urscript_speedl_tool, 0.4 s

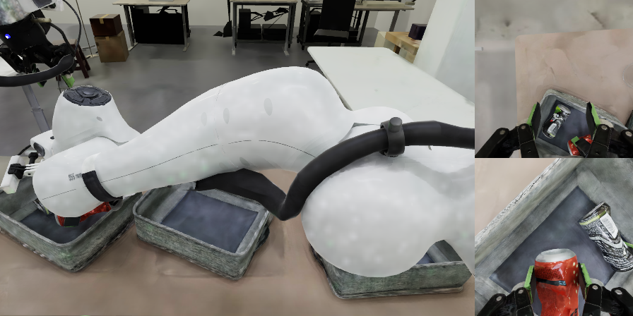R -383 495 461, -43 90 10, -32 -25 91, 56. L -425 253 648, 1 93 37, 100 0 -1, 62. Camera 553, 1 59 81, 100 -1 0

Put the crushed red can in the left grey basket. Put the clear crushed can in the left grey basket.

speedl(in_tool([-0.016, -0.011, 0.040, 0.00, 0.00, 0.00]), a=5) # right
rq_move(189) # right
speedl(in_tool([0.001, 0.000, 0.000, 0.00, 0.00, 0.00]), a=5) # left
rq_move(72) # left
